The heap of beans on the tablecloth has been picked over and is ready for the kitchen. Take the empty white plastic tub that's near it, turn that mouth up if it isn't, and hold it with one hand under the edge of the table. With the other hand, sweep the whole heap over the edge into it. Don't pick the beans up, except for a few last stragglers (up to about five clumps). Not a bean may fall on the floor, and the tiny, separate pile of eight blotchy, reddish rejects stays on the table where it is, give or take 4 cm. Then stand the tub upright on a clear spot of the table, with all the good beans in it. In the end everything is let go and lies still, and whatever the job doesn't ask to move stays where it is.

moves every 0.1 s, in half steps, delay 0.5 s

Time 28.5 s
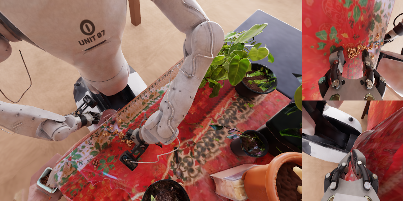C565 R428703322547572550579491439005e337608304 L471679280445583493429457556051e541592347

L438500546500510500500e486524506
L442498547500512503500e486526506
L445498547500510503500
L452500543500510500500
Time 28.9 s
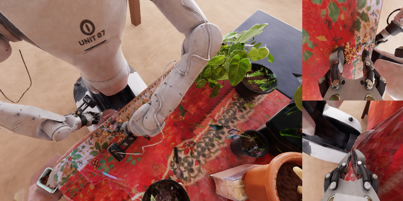C565 R428703322547572550579491439005e337608304 L459679289444583496432457559051e540594348

L454498542501512501500
L459498541501514501500
L461500541500514500500
L460500542500510500500
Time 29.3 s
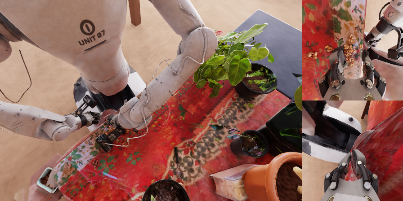C565 R428703322547572550579491439005e337608304 L449679297444583499436457563051e538598348

L462502543500508500500
L473500530e489516506
L485500516e493514507
L492454506492500491500
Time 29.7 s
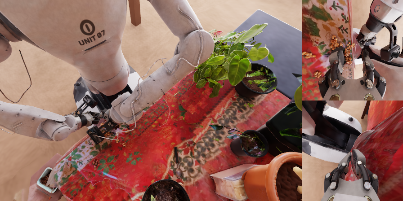C565 R428703322547572550579491439005e337608304 L441678305443582504441457568051e535599348

L496408502480500480500
L493422499482502490500
L494470500493502499500
hold
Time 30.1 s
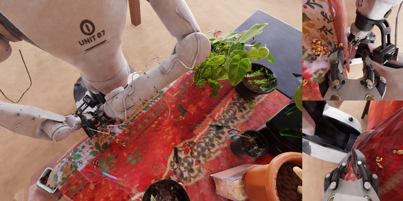C565 R428703322547572550579491439005e337608304 L435679311444583506445457571051e534601347

hold
hold
L506508476503510503500
L511516451507518507500
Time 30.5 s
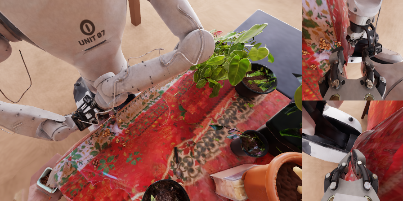C565 R428703322547572550579491439005e337608304 L434667312451587499441468574051e535597345

L517520432509518505500
L516520434509518505500
R497500497e499490483 L515520435506518505500
R494500495e497486479 L516522434506516505500
R488502489 L516524434506508502500
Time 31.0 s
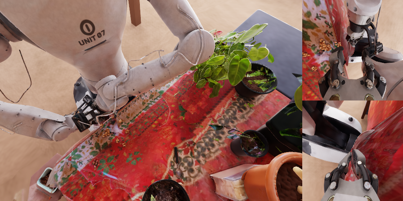C565 R428703322547572550579491439005e337608304 L435668310449586504446465577051e534597344

R488502489 L516526434
R490502491 L508524461e464514492
R490502491 L501522487e477518501
R493502493 L482514524
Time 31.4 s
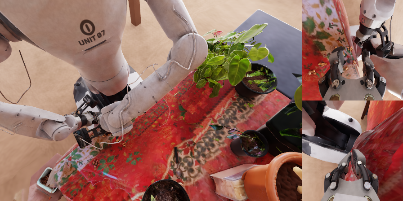C565 R429702322548572551579490439005e337608303 L438672298447583516459458581051e527596338

R494502495 L471504544
R497502495e499492486 L471500554
R498502496e500492484 L475500550
R496502496 L479500548
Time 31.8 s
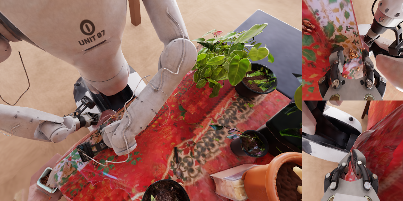C565 R427702321548572551579491439005e337607301 L441677288447583518461457581051e520596334

R496502499 L480500549
L483500552
L485500553e514520526
L491502537e507518519
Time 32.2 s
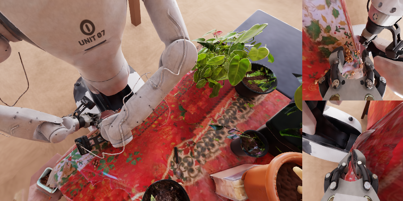C565 R427702320548572551579490439005e337606300 L436678295447583518460457581051e521599337

L493500520
L496480507
L496458504
Re502494489 L514466481
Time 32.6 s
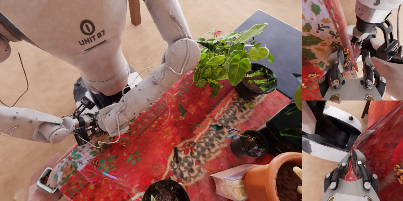C565 R426703320547572551579491439005e337605299 L433678304447583518460457581051e524601340

Re501494487 L536486460499496501500
L551500449499492499500
L551500449499492499500
L548498449500492500500e504500504
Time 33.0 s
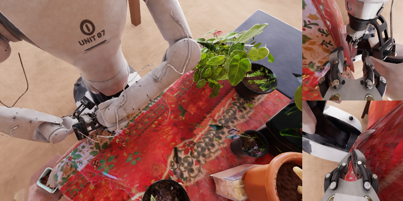C565 R426703320548572551579491439005e337605299 L432676308447582519461456581051e526602342

L548500449500492500500e503502503
L545500449500490500500
L545500452500492500500
L549498450500492500500
